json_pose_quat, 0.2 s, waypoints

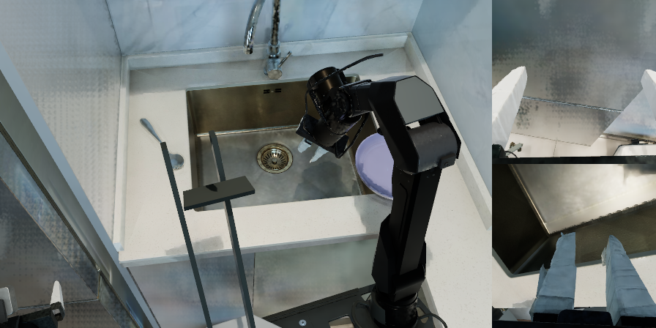R 326 -281 88, 28 17 -94, -60 -74 -31, 25. L 144 333 147, 93 1 -38, 0 -100 -4, 101. Camera -233 41 970, 54 -17 -83, -29 -96 0
{"right": {"position": [0.326, -0.281, 0.088], "rotation": [0.132, -0.927, 0.336, -0.104], "gripper": 0.025}, "left": {"position": [0.144, 0.333, 0.147], "rotation": [0.015, -0.829, 0.013, -0.559], "gripper": 0.101}}

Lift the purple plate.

{"right": {"position": [0.283, -0.340, 0.096], "rotation": [0.133, -0.877, 0.449, -0.109], "gripper": 0.026}}
